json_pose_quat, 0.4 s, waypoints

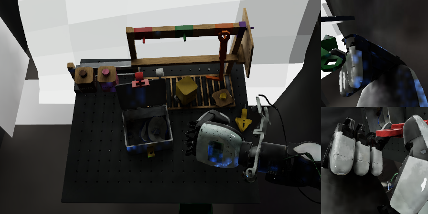R 413 -130 155, 18 10 -98, -9 -99 -11, 17, tips 52 100 73, 53 57 77, 28 80 14, 41 79 -2, 54 79 -14. L 176 -86 -75, 99 -10 3, -10 -99 0, 18, tips 39 -95 72, 39 -51 74, 23 -73 15, 37 -72 0, 53 -72 -12. Camera 147 -12 851, 43 0 -90, -4 -100 -2
{"right": {"position": [0.413, -0.130, 0.155], "rotation": [0.053, -0.993, 0.052, -0.090], "gripper": 0.017, "thumb": [0.052, 0.100, 0.073], "index": [0.053, 0.057, 0.077], "middle": [0.028, 0.080, 0.014], "ring": [0.041, 0.079, -0.002], "little": [0.054, 0.079, -0.014]}, "left": {"position": [0.176, -0.086, -0.075], "rotation": [0.039, 0.696, -0.035, 0.716], "gripper": 0.018, "thumb": [0.039, -0.095, 0.072], "index": [0.039, -0.051, 0.074], "middle": [0.023, -0.073, 0.015], "ring": [0.037, -0.072, 0.000], "little": [0.053, -0.072, -0.012]}}

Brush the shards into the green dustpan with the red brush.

{"right": {"position": [0.454, -0.141, 0.149], "rotation": [0.050, -0.992, 0.058, -0.095], "gripper": 0.000}, "left": {"position": [0.175, -0.086, -0.075], "rotation": [0.041, 0.692, -0.035, 0.720], "gripper": 0.000, "index": [0.039, -0.050, 0.075]}}
